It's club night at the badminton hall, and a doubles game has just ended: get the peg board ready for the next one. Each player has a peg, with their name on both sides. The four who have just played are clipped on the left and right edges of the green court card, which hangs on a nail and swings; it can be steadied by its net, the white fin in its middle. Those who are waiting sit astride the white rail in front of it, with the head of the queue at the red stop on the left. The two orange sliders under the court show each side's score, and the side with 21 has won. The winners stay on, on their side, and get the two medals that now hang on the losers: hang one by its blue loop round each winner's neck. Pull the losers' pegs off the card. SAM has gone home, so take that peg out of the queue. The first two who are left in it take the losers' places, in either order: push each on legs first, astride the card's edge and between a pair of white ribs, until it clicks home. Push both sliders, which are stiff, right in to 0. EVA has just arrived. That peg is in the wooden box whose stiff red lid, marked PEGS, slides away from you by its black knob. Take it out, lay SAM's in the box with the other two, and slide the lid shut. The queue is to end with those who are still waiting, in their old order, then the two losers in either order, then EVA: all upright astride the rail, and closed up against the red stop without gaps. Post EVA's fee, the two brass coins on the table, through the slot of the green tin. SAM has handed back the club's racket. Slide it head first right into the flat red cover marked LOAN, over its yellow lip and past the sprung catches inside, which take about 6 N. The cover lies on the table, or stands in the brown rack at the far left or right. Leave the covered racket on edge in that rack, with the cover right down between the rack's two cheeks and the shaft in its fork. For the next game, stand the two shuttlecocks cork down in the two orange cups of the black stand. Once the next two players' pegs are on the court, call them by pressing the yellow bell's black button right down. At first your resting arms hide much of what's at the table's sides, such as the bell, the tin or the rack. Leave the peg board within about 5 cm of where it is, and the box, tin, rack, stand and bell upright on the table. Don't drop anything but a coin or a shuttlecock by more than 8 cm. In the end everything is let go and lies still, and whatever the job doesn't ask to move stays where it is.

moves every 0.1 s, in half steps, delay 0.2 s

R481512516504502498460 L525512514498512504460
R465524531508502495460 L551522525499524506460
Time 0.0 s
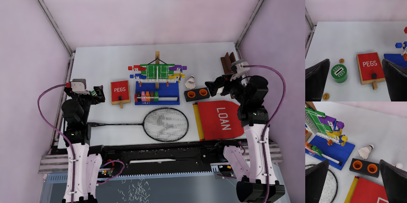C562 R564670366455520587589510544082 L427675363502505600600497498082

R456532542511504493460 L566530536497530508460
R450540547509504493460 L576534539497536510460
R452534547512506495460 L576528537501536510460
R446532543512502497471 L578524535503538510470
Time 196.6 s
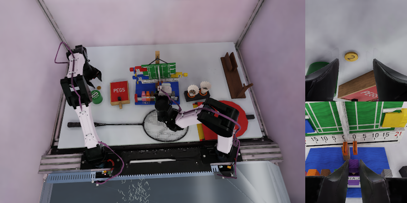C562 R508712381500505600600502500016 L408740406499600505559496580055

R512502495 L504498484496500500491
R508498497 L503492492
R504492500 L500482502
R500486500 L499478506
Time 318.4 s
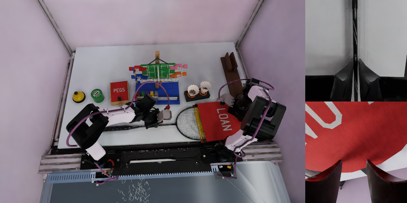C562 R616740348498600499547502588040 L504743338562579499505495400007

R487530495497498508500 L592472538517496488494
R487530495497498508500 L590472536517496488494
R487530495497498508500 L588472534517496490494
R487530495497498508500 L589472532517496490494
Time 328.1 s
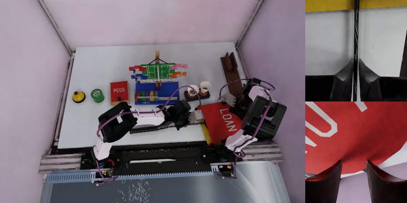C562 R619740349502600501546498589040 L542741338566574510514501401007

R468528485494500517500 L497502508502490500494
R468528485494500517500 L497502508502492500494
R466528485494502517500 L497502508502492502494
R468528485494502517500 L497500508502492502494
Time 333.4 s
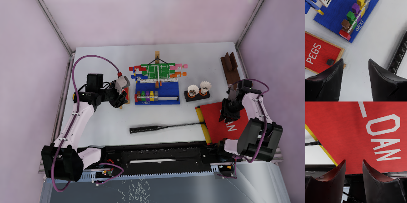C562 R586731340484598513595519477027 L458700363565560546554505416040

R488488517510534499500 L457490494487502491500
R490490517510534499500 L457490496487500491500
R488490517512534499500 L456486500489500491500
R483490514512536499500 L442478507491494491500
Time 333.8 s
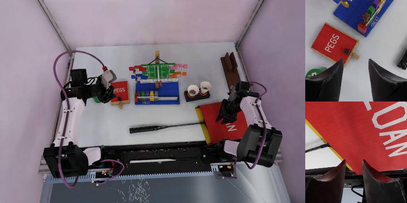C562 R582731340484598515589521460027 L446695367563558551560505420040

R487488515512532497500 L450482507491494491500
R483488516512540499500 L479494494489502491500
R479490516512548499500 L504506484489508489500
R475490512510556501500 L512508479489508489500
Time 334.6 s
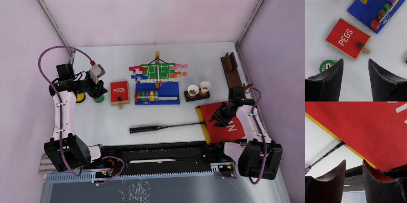C562 R571731337485596522567526430027 L438691370561557555564506423040

R484490518512574499500 L511508485489504493500
R484492518512574499500 L507506489491502495500
R484492518512576499500 L503502494
R484490518512576501500
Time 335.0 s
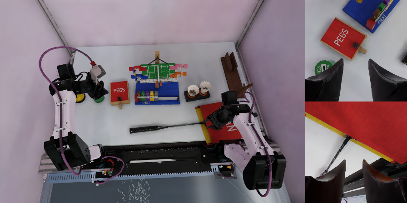C562 R566731335488596525548528417027 L439692368564557552562501422040

R484490520514576501500
R482498518514562501500
R482506518512548499500
R490506521514536499500
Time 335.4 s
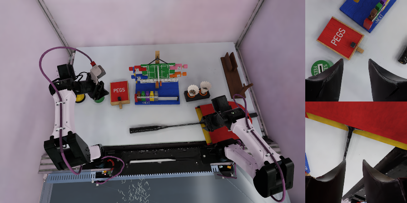C562 R559731334491595529525530408027 L439692368564557551562499422040

R503508532516530497500
R510510539516522495500
R512510541516518495500
R512508541515512493500
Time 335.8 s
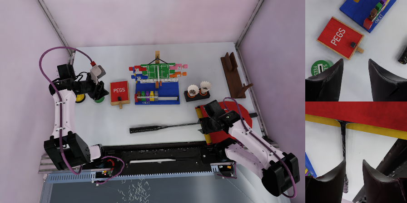C562 R557734333493596528514529405027 L439692368564557551562499422040

R512504539518510494500
R512502539518508494500
R512504539517508492500
R512502539517508492500
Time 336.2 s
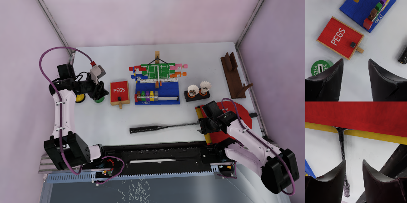C562 R557738334494596527513528405027 L439692368564557551562499422040

R511496535517508492500
R513490535517508492500
R513486533517508492500
R513486531517508492500
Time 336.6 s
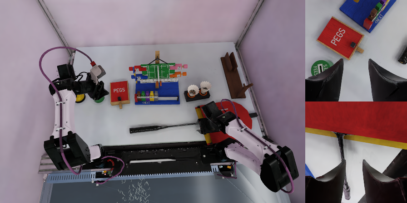C562 R556739335494596527513528405027 L439692368564557551562499422040

R513486531517508492500
R513488529515506493500
R510490521512504495500
R505492516508502497500
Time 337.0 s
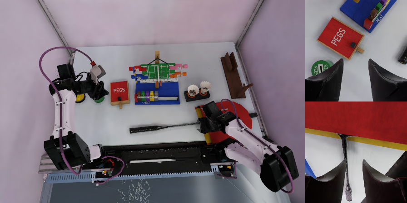C562 R558739337497595531511531406027 L439692368564557551562500422040

R503492508
R500496504
hold
hold
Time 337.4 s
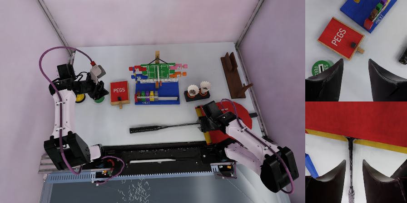C562 R558739338499594534511534407027 L439692368564557551562500422040

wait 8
R492504505489498495500
R487512509479496490500
R481520514471496487500
R483530510468494485500
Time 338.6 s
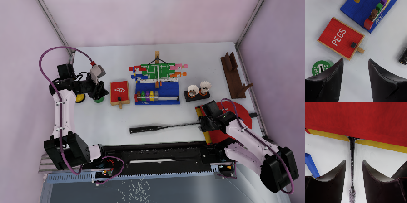C562 R558738340500595532511532406027 L439692368564557551562500422040

R486522505477496490500
R490514505485496493500
R494512503487498495500
R496516496487498495500
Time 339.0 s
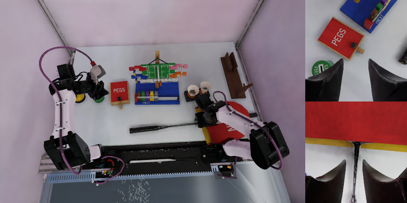C562 R556742342507598518513517402027 L439692368564557551562500422040

R498518496487498495500
R497518494485498493500
R498518496487498495500
R499518492487498495500
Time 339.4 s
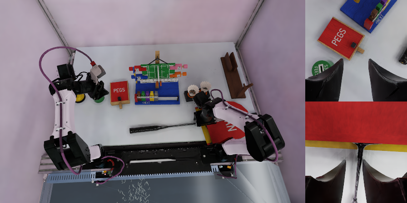C562 R556743344510599513513511402027 L439692368564557551562500422040

R501516488492498497500
R503516486494498497500
R503516486494498499500
R503516486494498499500
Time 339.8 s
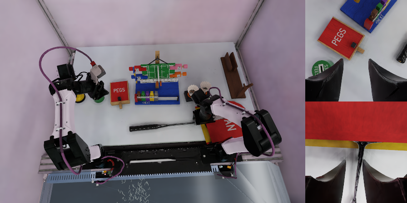C562 R555743344511599511514510401027 L439692368564557551562500422040

R503516486494498499500
R503516486494498499500
R503516486494498499500
R503516486494498499500
R503516486494498499500
R503516486494498499500
R503516486494498499500
R503516486494498499500
R501504488498498498500
R499492492500498500500
R502490496509500505500
R504490500517502508500
R508490497523502512500
R511496493523502512500
R515500491521502510500
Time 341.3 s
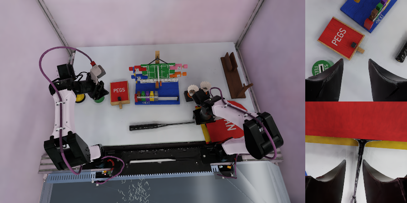C562 R555742345507598518513517402027 L439692368564557551562500422040

R513504491519502510500
R515504491519502510500
R515506489519502510500
R511512489513500507500
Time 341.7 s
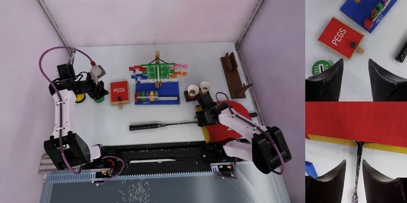C562 R558741344502595531508530405027 L439692368564557551562500422040

R505518487504498504500
R501520490
R499516490
R501514490
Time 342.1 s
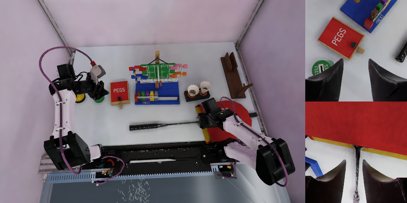C562 R558741344500594535506535407027 L439692368564557551562500422040

R501512488
R501512488
R503514488
R501512490
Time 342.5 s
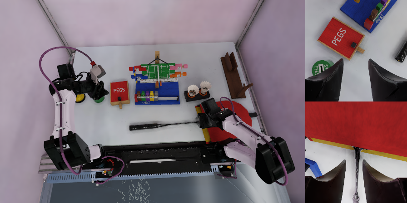C562 R558742344500594535507535406027 L439692368564557551562500422040

R501506494
R500502496
R502502496
R502502496
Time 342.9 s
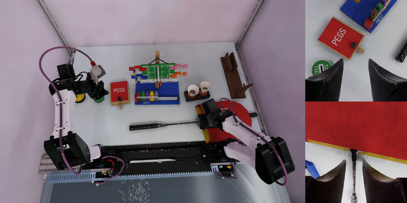C562 R558743343499594534508534406027 L439692368564557551562500422040

R502502496
R502502496
R502502496
R502502496
R502502496
R502502496
R502502496
R502504496498500498474
R502506498498500498474
R500504498498500500482
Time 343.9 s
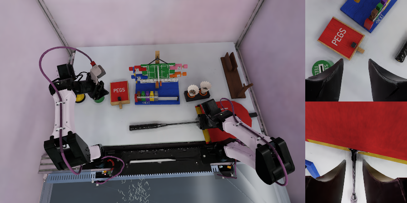C562 R559743343499594534508534406018 L439692368564557551562500422040

R500502500500500500495
R500502502500500500495
R500502500500500500495
R502496498498500498495
R504488496496498498495
R504478500
R502466504
R497452516500500500495
